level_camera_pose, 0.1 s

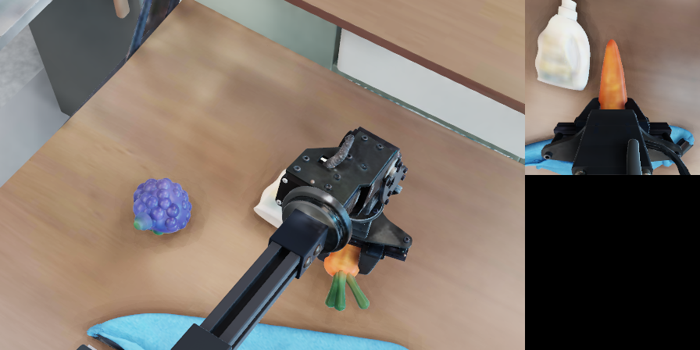R 74 651 301, -1 100 -1, 95 1 -33, 29. Camera 698, 0 86 50, 100 0 0
R518663325499600499595501467029

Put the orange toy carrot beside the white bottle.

R518661325500600500595500468000
